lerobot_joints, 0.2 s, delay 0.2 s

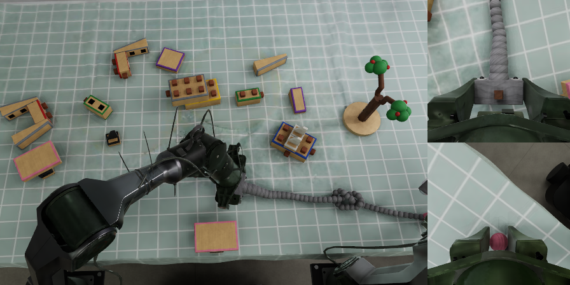R joints -58 93 -45 0 45 -97, 134 -517 26, 2 -4 -100, -61 79 -4, 24. L joints -52 115 -79 -22 47 -115, 228 -76 32, -7 -34 -94, -97 22 -1, 63. Camera 3 -12 856, 38 -1 -93, -3 -100 0
{"right_j1.pos": -58.3, "right_j2.pos": 93.3, "right_j3.pos": -44.8, "right_j4.pos": 0.1, "right_j5.pos": 44.7, "right_j6.pos": -96.8, "right_grip.pos": 24, "left_j1.pos": -51.7, "left_j2.pos": 114.7, "left_j3.pos": -79.4, "left_j4.pos": -22.1, "left_j5.pos": 47.5, "left_j6.pos": -114.6, "left_grip.pos": 63}

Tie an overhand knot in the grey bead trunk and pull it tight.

{"right_j1.pos": -57.7, "right_j2.pos": 93.8, "right_j3.pos": -43.1, "right_j4.pos": 0.7, "right_j5.pos": 45.1, "right_j6.pos": -96.2, "right_grip.pos": 0, "left_j1.pos": -51.6, "left_j2.pos": 115.9, "left_j3.pos": -78.4, "left_j4.pos": -24.0, "left_j5.pos": 45.9, "left_j6.pos": -113.4, "left_grip.pos": 22}
